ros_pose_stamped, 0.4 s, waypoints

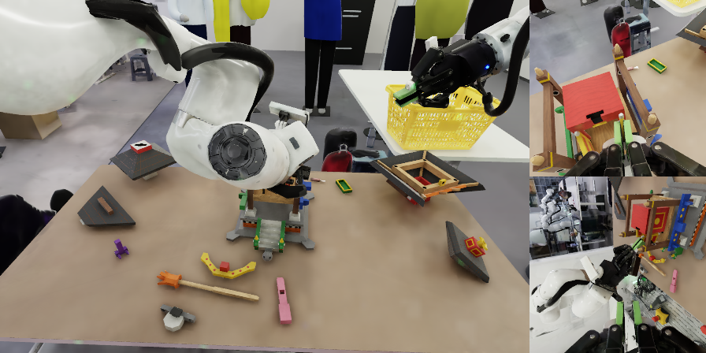R 481 -251 375, -17 86 -48, 9 -47 -88, 12. L 466 -25 202, 78 -24 -58, -30 -95 -1, 6. Camera -101 18 577, 82 1 -57, 3 -100 2
right_pose: {position: {x: 0.4808, y: -0.2506, z: 0.3752}, orientation: {x: -0.855, y: -0.080, z: 0.051, w: 0.510}}
right_gripper: {position: 0.0124}
left_pose: {position: {x: 0.4662, y: -0.0248, z: 0.2016}, orientation: {x: 0.878, y: -0.138, z: 0.454, w: 0.067}}
left_gripper: {position: 0.0057}

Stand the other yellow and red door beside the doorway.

left_pose: {position: {x: 0.4669, y: -0.0253, z: 0.1984}, orientation: {x: 0.877, y: -0.139, z: 0.455, w: 0.067}}
left_gripper: {position: 0.0004}
